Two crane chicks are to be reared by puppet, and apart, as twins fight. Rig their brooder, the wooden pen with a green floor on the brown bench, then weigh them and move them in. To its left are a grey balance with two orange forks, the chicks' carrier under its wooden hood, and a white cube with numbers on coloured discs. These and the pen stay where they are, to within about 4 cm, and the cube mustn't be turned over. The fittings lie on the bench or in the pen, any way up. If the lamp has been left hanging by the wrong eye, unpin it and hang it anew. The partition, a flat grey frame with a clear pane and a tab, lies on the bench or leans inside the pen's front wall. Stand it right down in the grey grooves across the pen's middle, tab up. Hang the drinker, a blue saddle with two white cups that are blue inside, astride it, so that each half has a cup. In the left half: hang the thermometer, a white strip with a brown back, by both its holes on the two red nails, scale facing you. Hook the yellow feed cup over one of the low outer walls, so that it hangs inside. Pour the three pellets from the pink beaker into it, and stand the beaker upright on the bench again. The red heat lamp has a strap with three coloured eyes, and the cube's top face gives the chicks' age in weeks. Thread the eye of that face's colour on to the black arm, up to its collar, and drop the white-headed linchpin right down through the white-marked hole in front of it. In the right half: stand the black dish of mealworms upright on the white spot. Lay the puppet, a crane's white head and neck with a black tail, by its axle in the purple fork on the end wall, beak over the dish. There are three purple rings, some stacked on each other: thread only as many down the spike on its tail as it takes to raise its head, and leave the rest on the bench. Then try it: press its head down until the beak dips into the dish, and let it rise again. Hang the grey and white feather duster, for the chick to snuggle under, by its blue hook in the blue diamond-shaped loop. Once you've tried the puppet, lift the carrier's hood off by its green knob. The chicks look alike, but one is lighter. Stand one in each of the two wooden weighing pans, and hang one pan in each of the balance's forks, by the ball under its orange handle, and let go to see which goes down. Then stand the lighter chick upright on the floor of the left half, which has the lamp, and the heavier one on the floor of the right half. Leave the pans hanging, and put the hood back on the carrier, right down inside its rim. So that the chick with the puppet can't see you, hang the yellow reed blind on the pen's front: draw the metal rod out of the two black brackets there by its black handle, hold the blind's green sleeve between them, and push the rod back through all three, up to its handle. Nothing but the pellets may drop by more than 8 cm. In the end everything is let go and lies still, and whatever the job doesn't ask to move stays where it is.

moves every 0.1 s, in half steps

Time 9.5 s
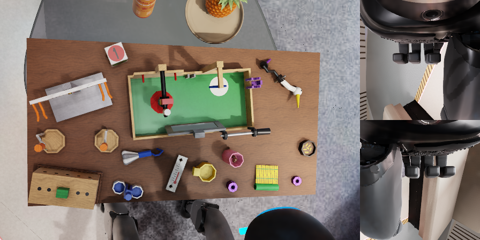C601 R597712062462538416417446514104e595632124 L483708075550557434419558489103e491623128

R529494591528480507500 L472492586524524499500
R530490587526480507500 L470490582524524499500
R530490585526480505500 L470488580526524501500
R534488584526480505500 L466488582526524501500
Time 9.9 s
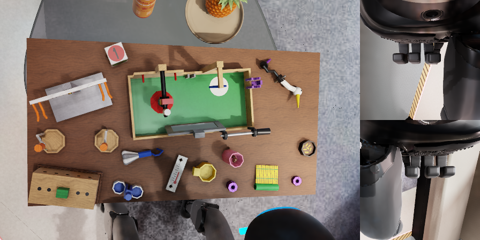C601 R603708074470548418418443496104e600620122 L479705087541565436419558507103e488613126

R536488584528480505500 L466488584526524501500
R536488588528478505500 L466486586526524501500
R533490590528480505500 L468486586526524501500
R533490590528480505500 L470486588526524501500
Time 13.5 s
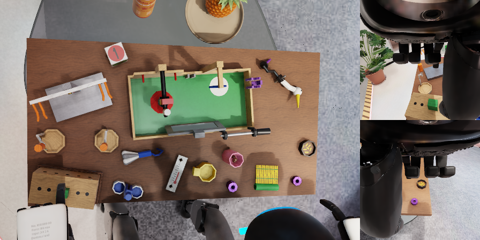C601 R625674173501599511491511401095e609584140 L471666196501598518496482598082e481582137

R487496563520486501500 L530476577520516499500
R485500565522484501495 L532474574520516499492
R480504575526482503495 L536472584522518499492
R472508587530478504500 L541468598526520499500
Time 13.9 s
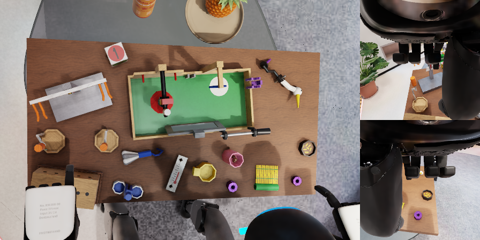C601 R622676183498597522501522403089e613589140 L474664207503596526505473596073e476586140

R483502563522486501500 L532470574520514499500
R481506561520486501494 L532470573520516499491
R474512573522484503493 L538468582522518499490
R464518586526480505500 L543464596526522499500
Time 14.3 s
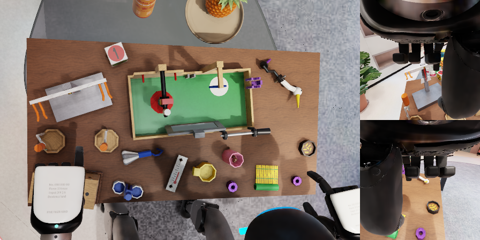C601 R619679194494595532509532406082e617596141 L479662218506594534513466593063e472590143

R477510561520488503500 L530468573520514499500
R477510561520488503492 L518474543514508499500
R472512574524484503491 L515476525510504498500
R466516582528480503500 L519476523510506498500
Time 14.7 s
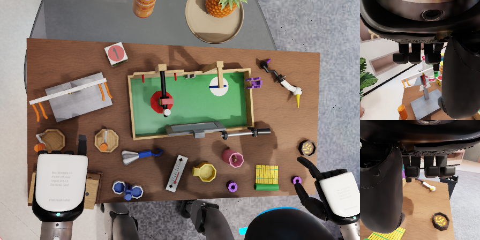C601 R615684204489591541517542411073e621604145 L479662223506593536516463592063e470593146

R475508559520486503500 L519476523510506498500
R478506549516490503492 L521474523512506497500e500512494
R477500551518490503491 L523474523512506497500e500512492
R477498553520490503500 L519480517508506498500
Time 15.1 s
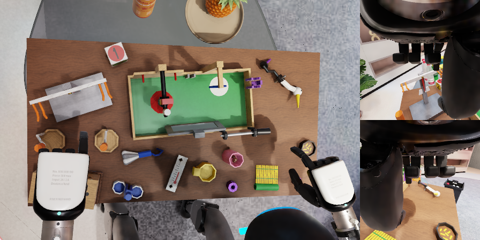C601 R613688210487588546522548415064e624611149 L481660225508592539516460590063e470594146

R478496545516492503500 L512488509504506500500
R480496539514492503500 L504492506
R480490539514492505500 L500496502
R480488537514494505500 L500498502
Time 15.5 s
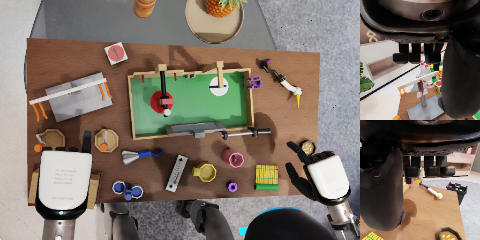C601 R612690213485586549524551417064e625615152 L482659225509591540517459590063e470594146

R480488535512494505500
R480486537512494505500
R480486537514492503500
R480482533512494503500
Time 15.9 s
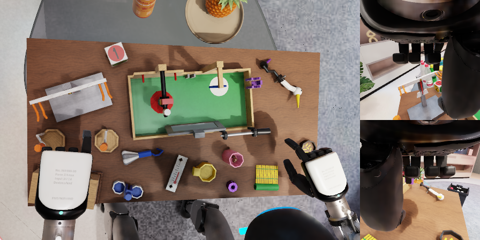C601 R611691215484585550526552419064e625617153 L482659225508591540518459590063e470594146

R481482527510496503500
R483478529510496503500
R482476531512496505500
R483478529510496505500
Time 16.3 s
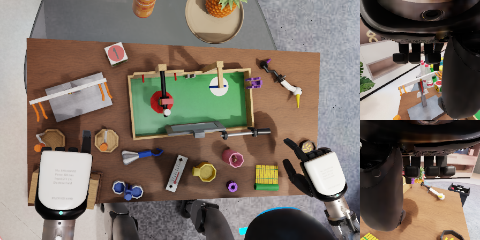C601 R611692216484585550526553419063e625617154 L482659225508591540517459590063e470594145

R483476529510496505500
R487480521508498504500
R493484518508500502500
R495490512
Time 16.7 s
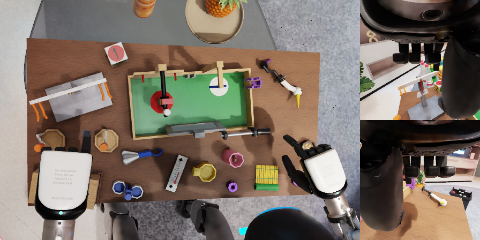C601 R609689218482583553527556422063e625618154 L482659225508591540517459590063e470594145

R500496504
hold
hold
R512504497496512508500
R524510493491524516500
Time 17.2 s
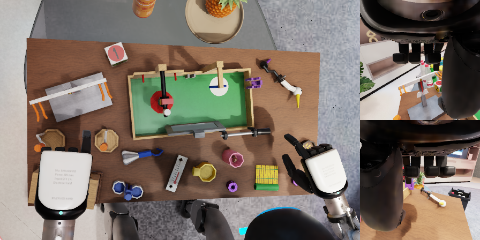C601 R610689219482582554522557421063e625618153 L482659225508591540517459590063e470594145

R535516488485534523500
R539522484483538523500
R539520484485538523500
R539520486485538523500
